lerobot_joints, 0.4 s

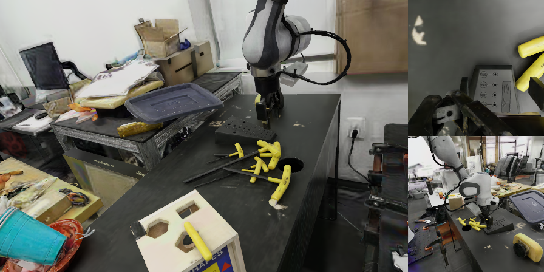R joints -11 25 -8 -131 8 157 -23, 496 -180 65, 0 0 -100, 6 100 0, 73. Camera 231 539 463, 54 -70 -47, -84 -50 -22
{"j1.pos": -11.2, "j2.pos": 24.9, "j3.pos": -7.8, "j4.pos": -130.9, "j5.pos": 8.2, "j6.pos": 156.9, "j7.pos": -23.5, "grip.pos": 83}

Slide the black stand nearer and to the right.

{"j1.pos": -12.0, "j2.pos": 28.7, "j3.pos": -6.7, "j4.pos": -130.5, "j5.pos": 9.3, "j6.pos": 160.1, "j7.pos": -24.2, "grip.pos": 83}
